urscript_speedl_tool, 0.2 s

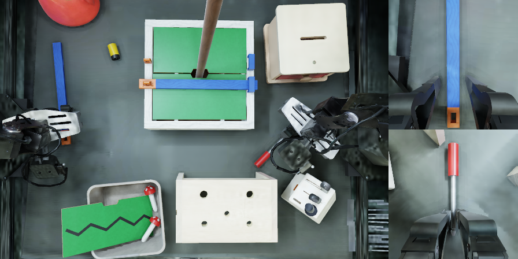R 244 686 3, -25 94 -23, -70 -2 71, 7. L -300 685 63, -3 96 27, 99 0 10, 37. Camera 701, 3 100 3, 100 -3 0

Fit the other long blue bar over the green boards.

speedl(in_tool([0.000, 0.000, 0.000, 0.00, 0.00, 0.00]), a=5) # right
rq_move(255) # right
speedl(in_tool([0.001, 0.002, -0.002, 0.01, 0.01, 0.03]), a=5) # left
rq_move(255) # left
